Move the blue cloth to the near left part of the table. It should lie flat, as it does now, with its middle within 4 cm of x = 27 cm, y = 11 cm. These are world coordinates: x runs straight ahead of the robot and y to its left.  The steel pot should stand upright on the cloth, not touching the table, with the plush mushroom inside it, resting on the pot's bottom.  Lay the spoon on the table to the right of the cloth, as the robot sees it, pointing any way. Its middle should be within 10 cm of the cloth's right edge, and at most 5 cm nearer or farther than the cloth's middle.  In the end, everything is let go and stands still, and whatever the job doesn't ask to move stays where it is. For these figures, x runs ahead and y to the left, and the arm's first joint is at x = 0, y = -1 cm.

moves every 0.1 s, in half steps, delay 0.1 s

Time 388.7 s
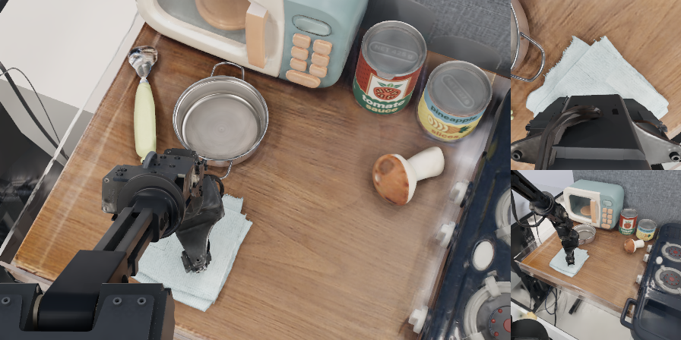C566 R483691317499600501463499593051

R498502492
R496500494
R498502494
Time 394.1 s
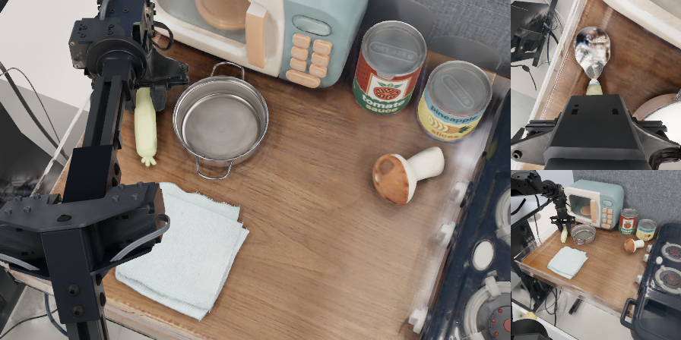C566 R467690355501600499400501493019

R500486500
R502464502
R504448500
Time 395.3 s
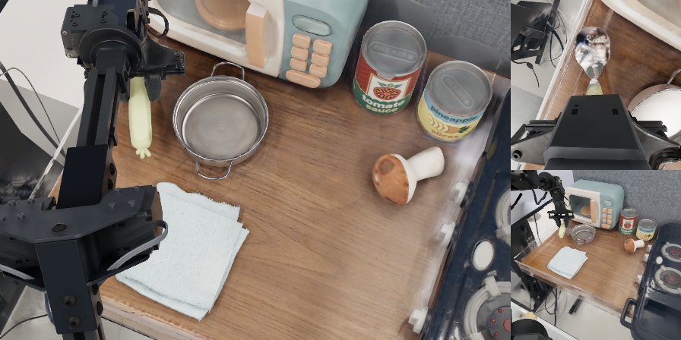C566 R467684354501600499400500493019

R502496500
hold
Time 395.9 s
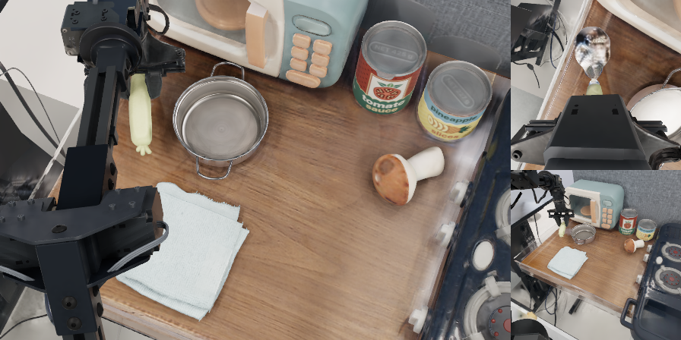C566 R467682354500600500400500493019

R533476460500504500490
R545486447500510500490
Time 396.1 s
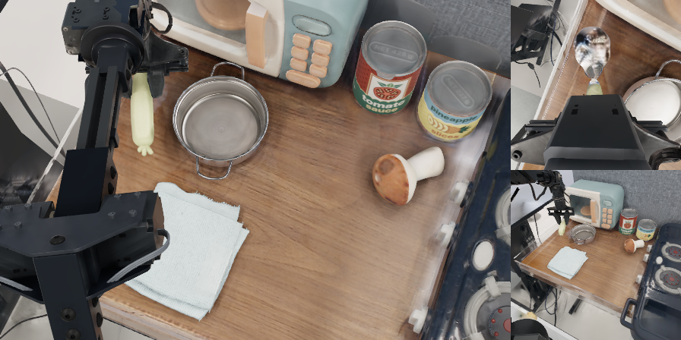C566 R469679351500600499400500494019

R545492449502512498490
R545494449502510498490
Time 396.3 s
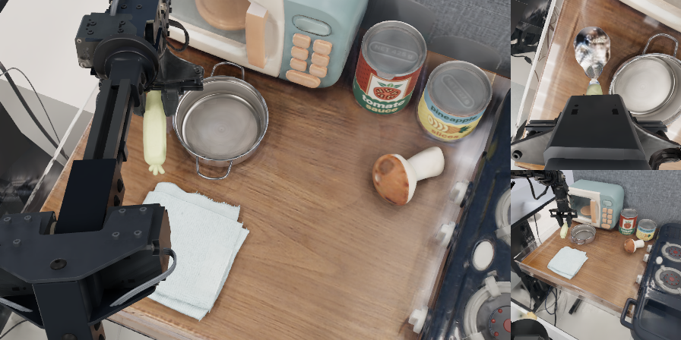C566 R473678346500600498400500498019

R545496445502508500490
R550498441502508500490
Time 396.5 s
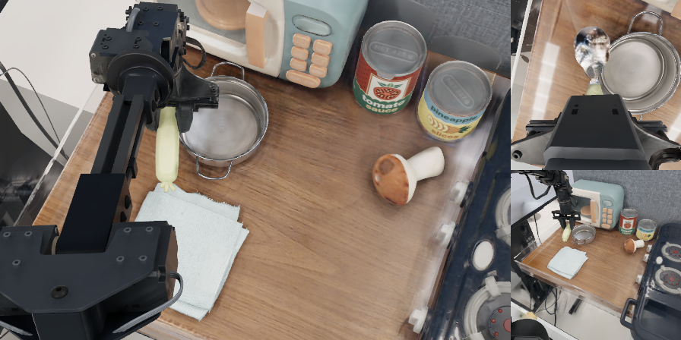C566 R477677341500600498400500502019

R552498441502510498490
R550498441502510498490
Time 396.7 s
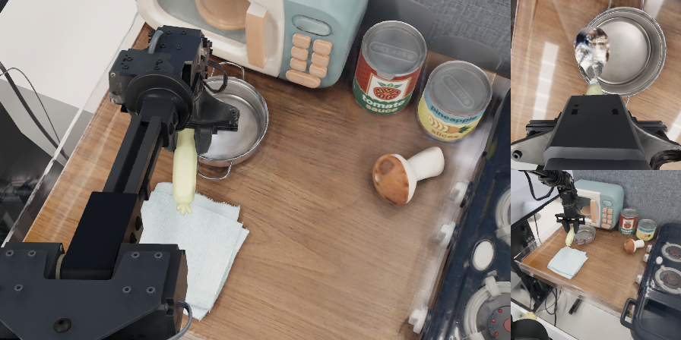C566 R482677335500600498400500505019

R548498441502508498490
R550498441502510498490
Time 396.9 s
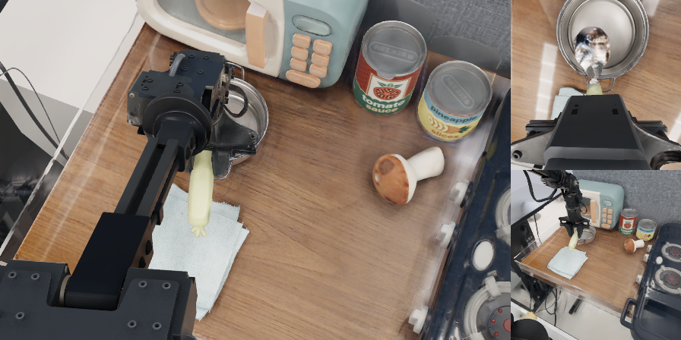C566 R486677329499600498400500509019

R552500441502510498490
R550502441500510498490
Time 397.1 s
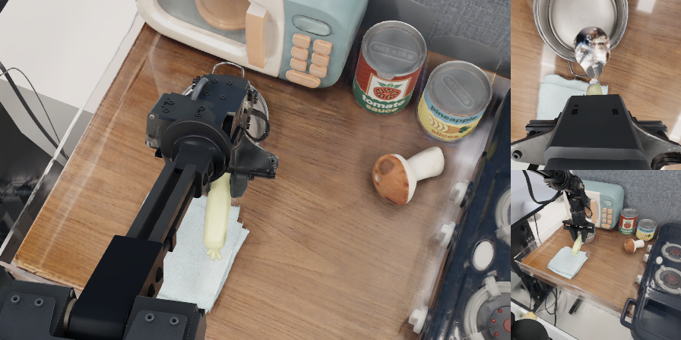C566 R490676324499600498401499512019

R548518443500510498490
R543532447502508498490
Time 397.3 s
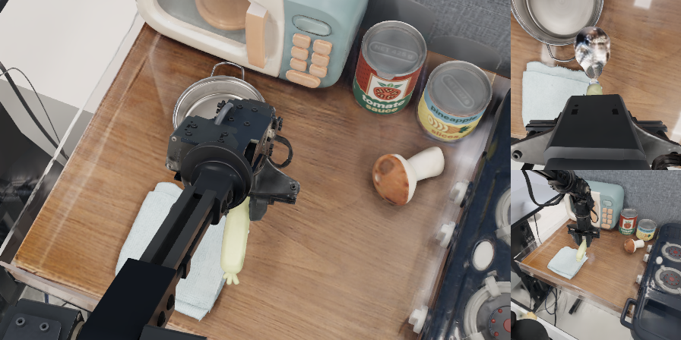C566 R495677318499600498401500516019

R535536452500506498490
R524524467
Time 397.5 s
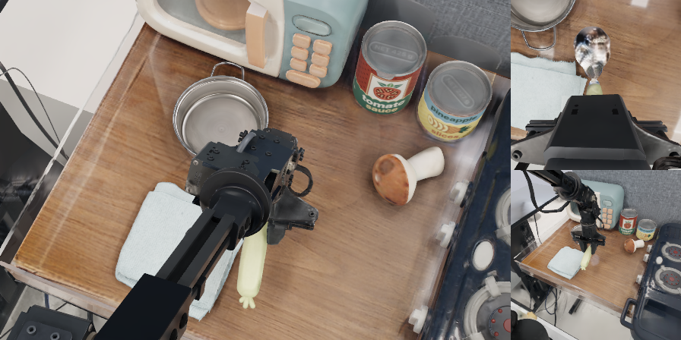C566 R499680313500600499402500519019

R513528483
R505534490
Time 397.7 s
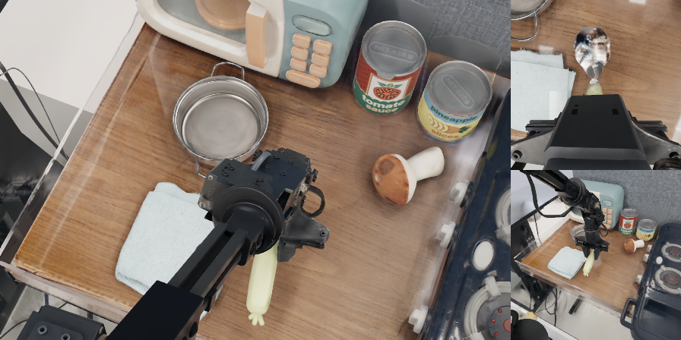C566 R501681311500600499402500520019

R503538490
R503538490
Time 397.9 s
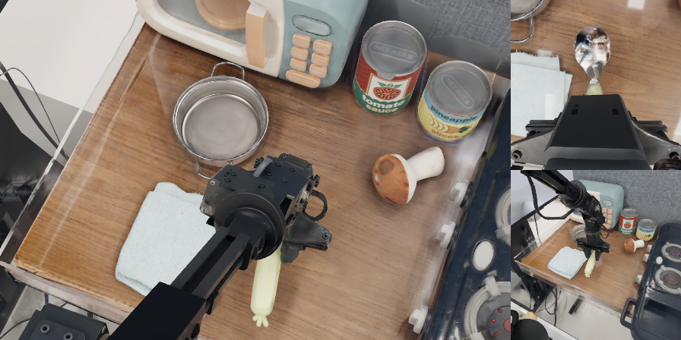C566 R502683311501600501402501520019

R501532490
R501524490
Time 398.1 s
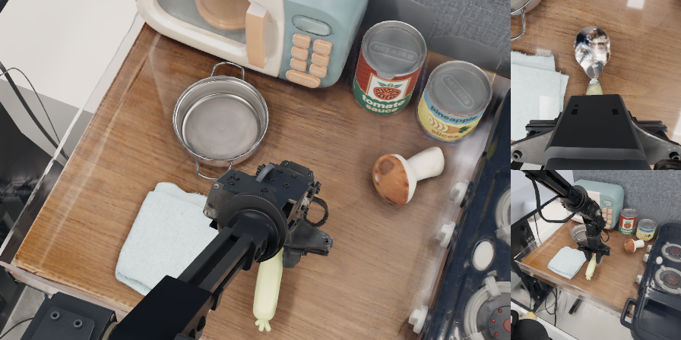C566 R502685311502600500402502519019

R498522494
R498524494
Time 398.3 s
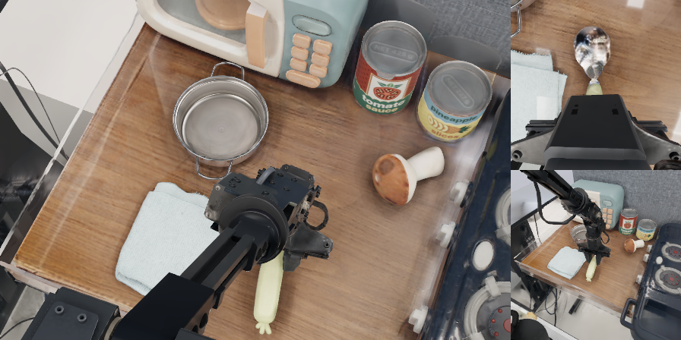C566 R502687310502600500402502519019

R498526494
R496526494
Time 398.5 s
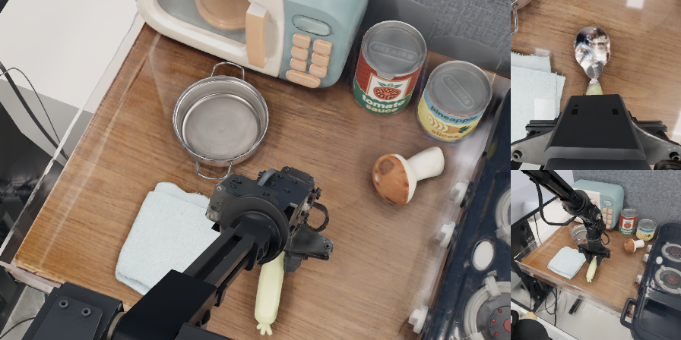C566 R502688310502600500402502519019

R496524494
R496518494498500502519
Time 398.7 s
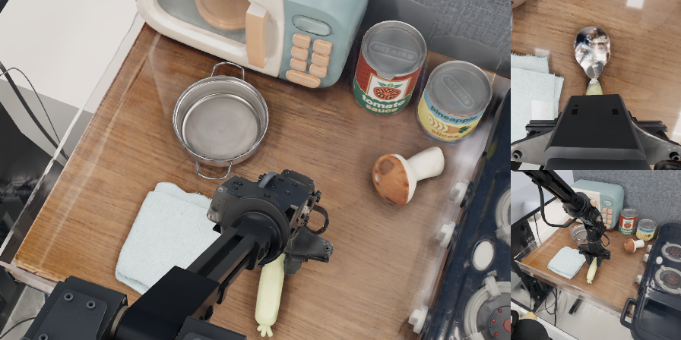C566 R502689310502600500402502519019

R496512496500500502519
R496510496500500502516
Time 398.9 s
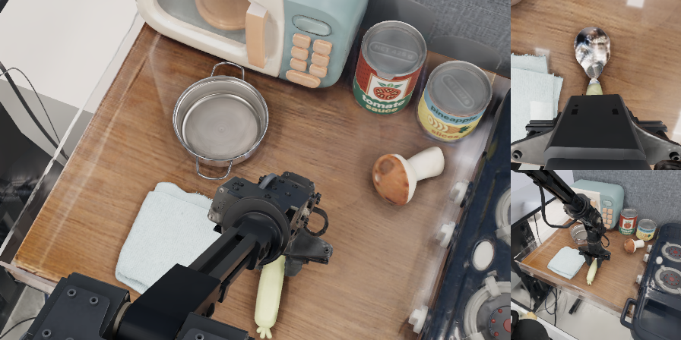C566 R502690310502600500402502519028

R498512494
R498512494
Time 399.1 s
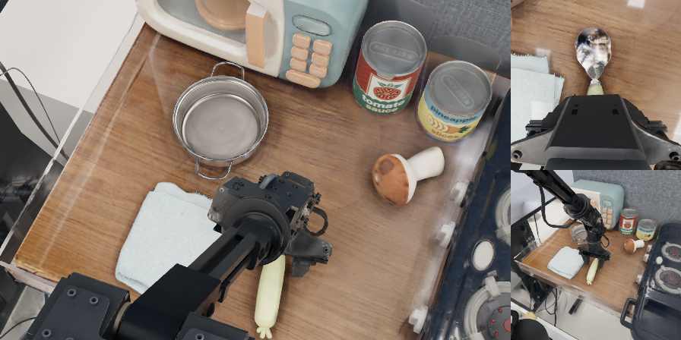C566 R502690310501600500402501519037

R498510496
R498506498
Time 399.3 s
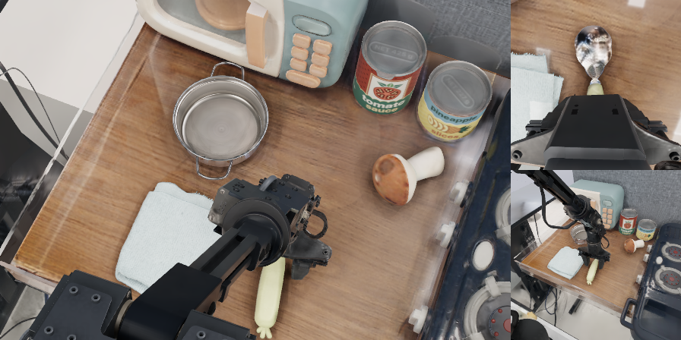C566 R502691310501600500402501519037

hold
hold
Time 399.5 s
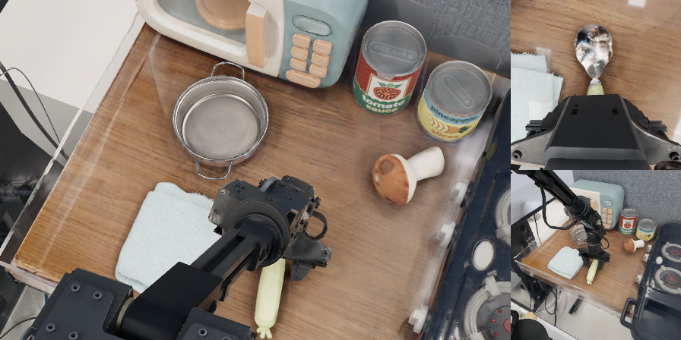C566 R502691310501600500402501519037

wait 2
R500482502
R502464502
R499450524500504500500
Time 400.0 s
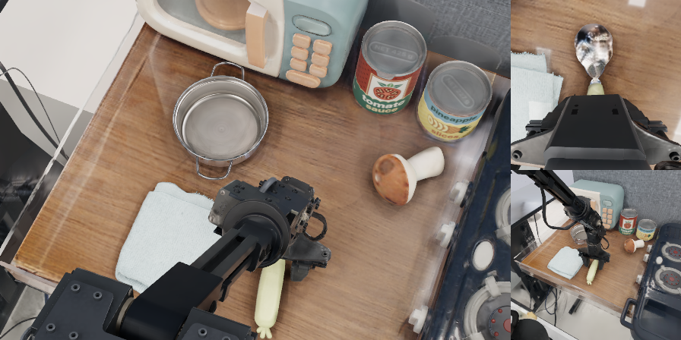C566 R502691309501600499402501519037

R497436550502508498500
R495448574504512496500
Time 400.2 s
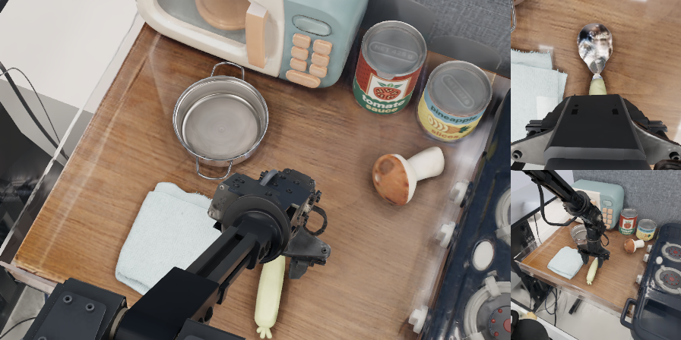C566 R502687311499600498403499523037

R491466578502512496500
R490480570500512498500
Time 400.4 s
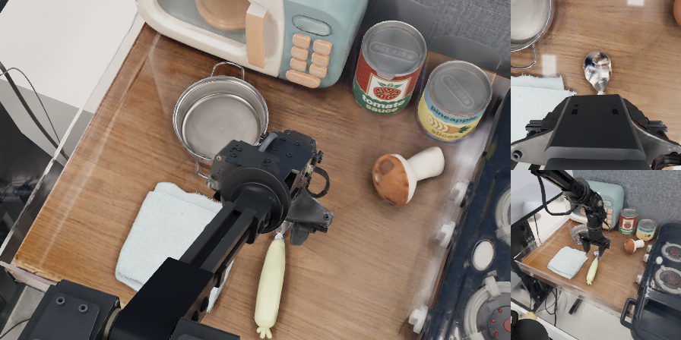C566 R502681319500600501404499529037

R488492563496514500500
R490494562496514500500
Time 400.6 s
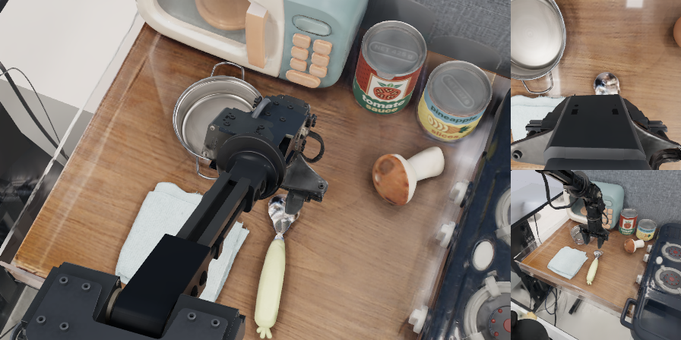C566 R501680326499600502406499535037

R491494556496510498500
R492496540496508498500
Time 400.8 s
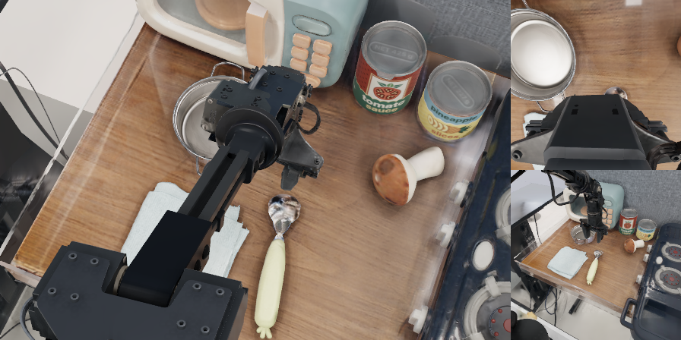C566 R501679332499600501408499540037

R492502532
R494506526498502498500
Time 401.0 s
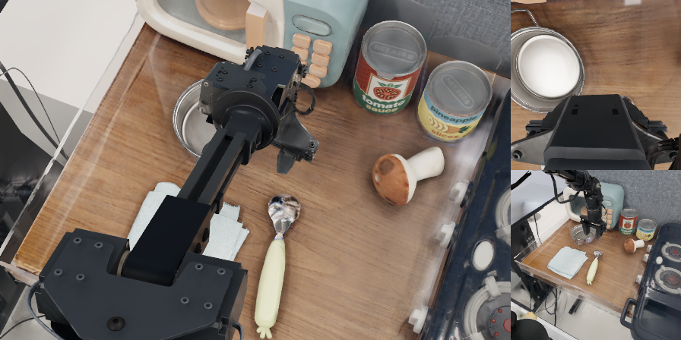C566 R500679336499600501409499542037

R495506520
R497504516498502498500
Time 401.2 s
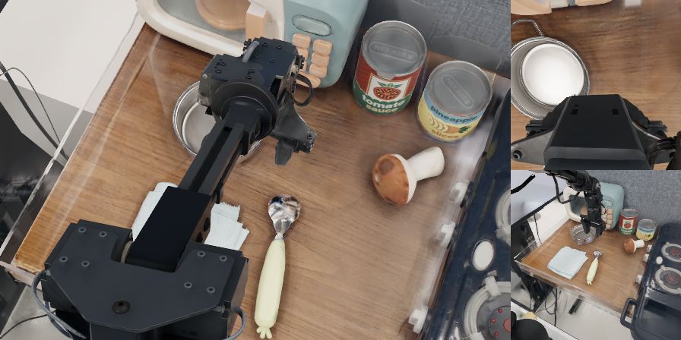C566 R500680338499600501410499543037

R495504514
R497502514
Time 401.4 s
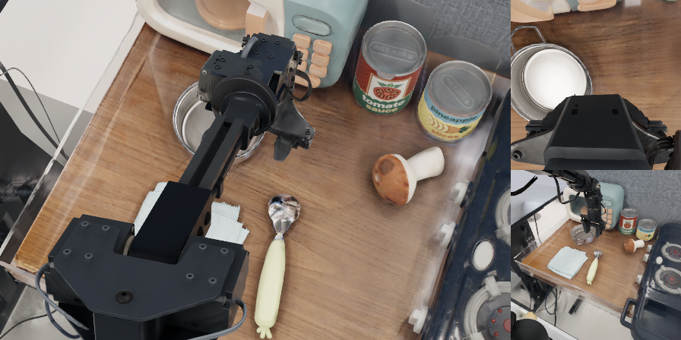C566 R500681340499600502410499544037

R495502514496502498500
R497502514
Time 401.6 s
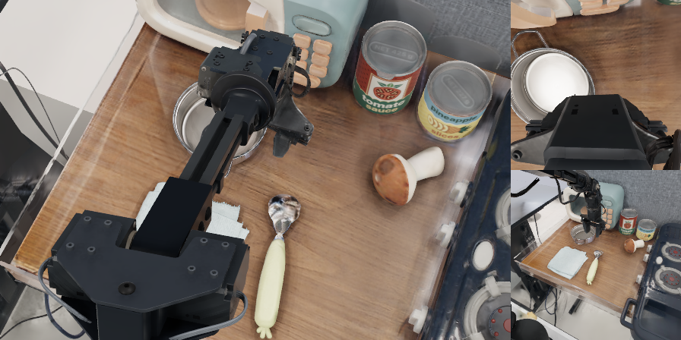C566 R500682341499600501410499544037

R497500510
R498498504
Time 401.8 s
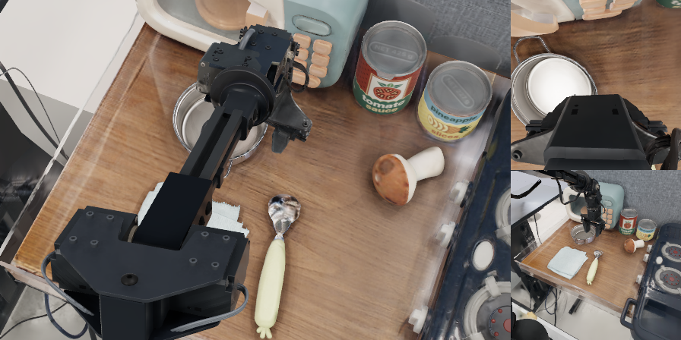C566 R499682342499600501411499545037

R498496500
R500496500
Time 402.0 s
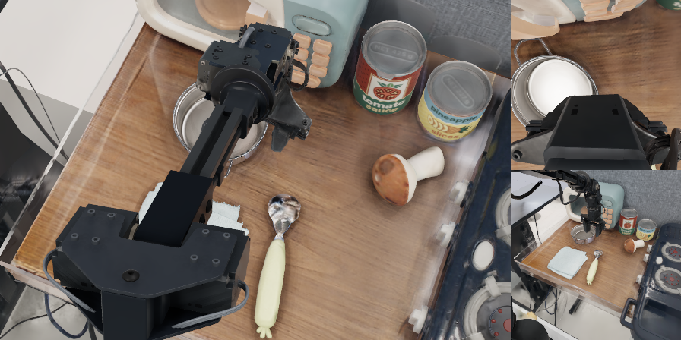C566 R499682343499600501411499545037

R500494500
R498496500
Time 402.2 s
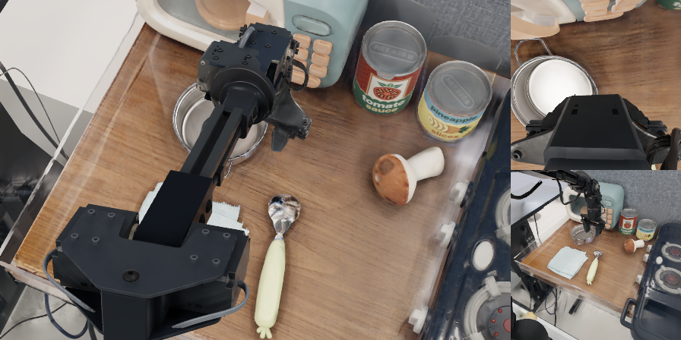C566 R499682343500600501411499545037

hold
hold
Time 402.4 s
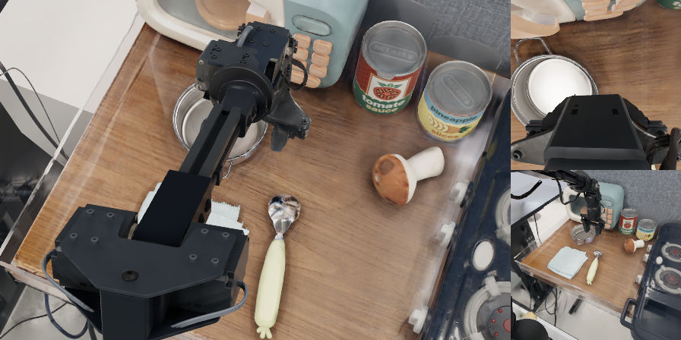C566 R499682343500600500411500545037

hold
hold
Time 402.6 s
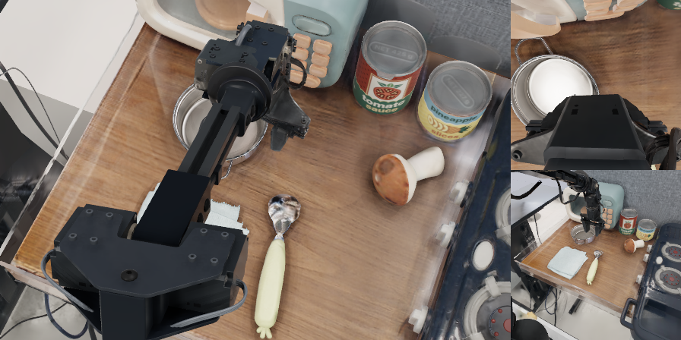C566 R499682343500600500411500545037

hold
R500518500
R502536498
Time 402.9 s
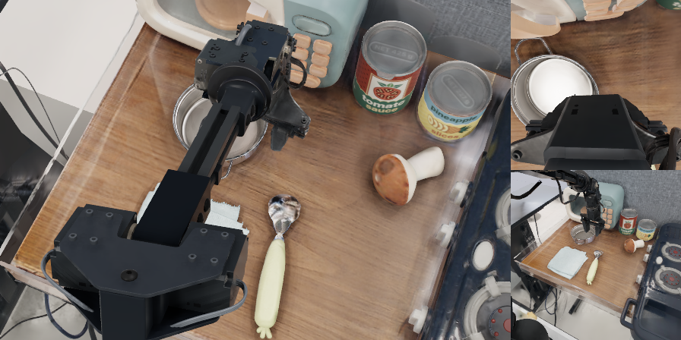C566 R499682343500600500411500545037

R500546498
R500544500
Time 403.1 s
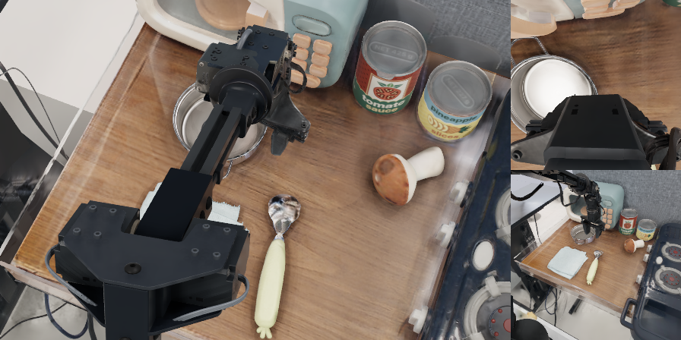C566 R499685343500600499411501545037

R500528498502500502463
R500514496500500502463
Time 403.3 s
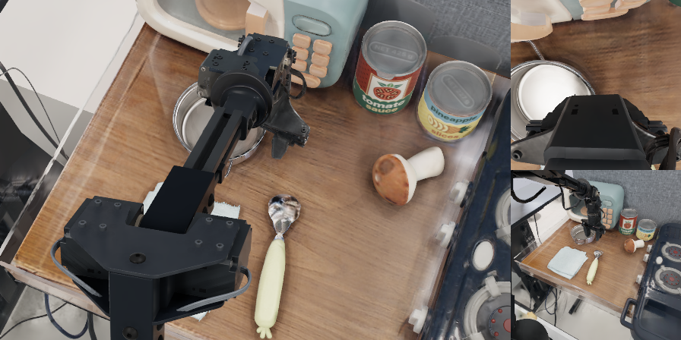C566 R499689343501600499411501545030

R500504500502500500477
R500504500502500500494
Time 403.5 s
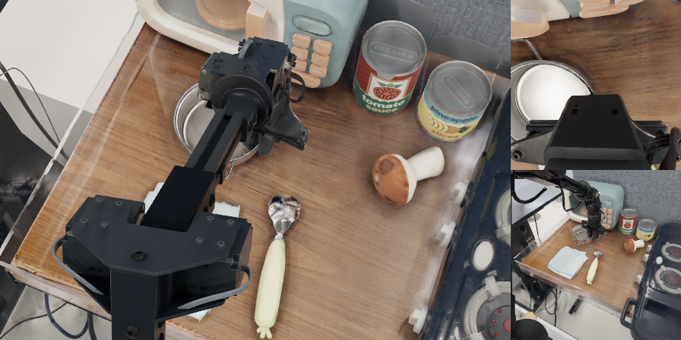C566 R499689343501600499411501545007

R498504500502500500494
R498504500502500500494
R502484500
R502462500
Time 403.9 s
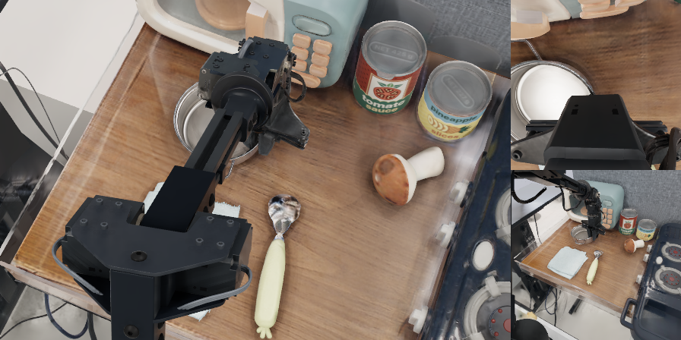C566 R499689343501600499411501545006

R502448498
R502442498
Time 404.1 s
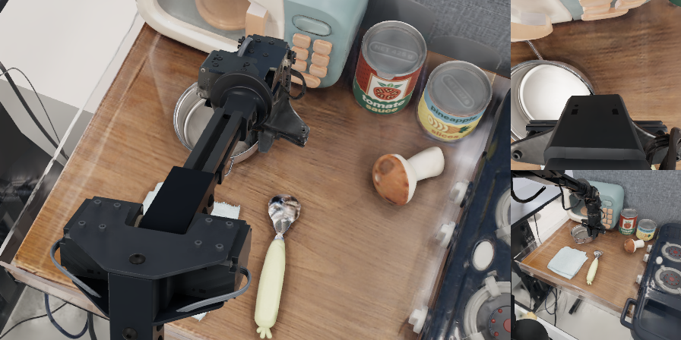C566 R499687343500600499411501545006

R502452504
R504472504
